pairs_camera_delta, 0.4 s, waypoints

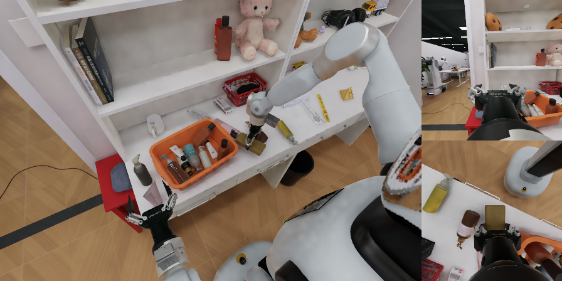R 214 22 1043, 0 61 79, -59 64 -49, 69. L -199 143 601, -47 -66 58, 88 -36 30, 102. Camera 895, 0 -61 -79

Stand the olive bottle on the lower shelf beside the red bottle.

R: position x=-27 y=-107 z=-39 rotation rx=+23.9 ry=-8.0 rz=+6.0 grip=-40
